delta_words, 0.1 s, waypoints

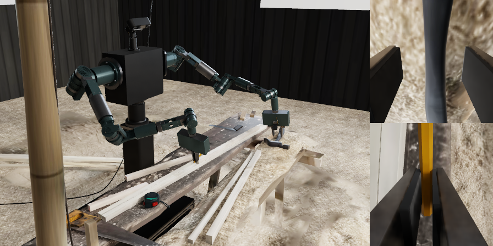R 55 773 1607, 12 94 31, 83 7 -56, 6. L 563 810 2026, 20 97 15, -89 12 44, 41. Camera 870, 0 34 94, 100 0 0

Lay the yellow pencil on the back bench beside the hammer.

R right 47 up 21 away 117 tipnear 5 tipright 2 close 6 L left 1 down 4 away 1 tipaway 0 close 1
